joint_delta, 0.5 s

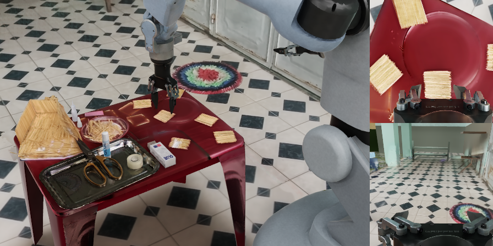R joints -75 81 33 115 7 -24 -6, 537 -232 124, 95 11 -29, 12 -99 2, 103. L joints 130 62 -54 -77 -78 29 33, 526 280 27, 0 -1 -100, -91 -41 1, 60. Camera -577 893 793, 71 -45 -55, -53 -85 0

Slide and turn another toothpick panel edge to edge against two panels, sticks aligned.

L511556548606618326620506
